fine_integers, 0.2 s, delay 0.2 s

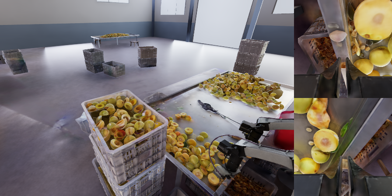R 336 -94 75, 13 -17 -98, -85 -52 -2, 9. L 299 206 75, 0 21 -98, 100 -8 -2, 8. Camera 111 913 915, 73 -49 -48, -55 -83 0
33557,-9395,7502,26523,-14858,2985,950,29877,20558,7538,-21930,-20178,-2102,837

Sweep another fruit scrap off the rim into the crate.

32348,-7311,6832,27615,-12358,2739,841,29998,18536,7008,-21628,-20454,-2034,814
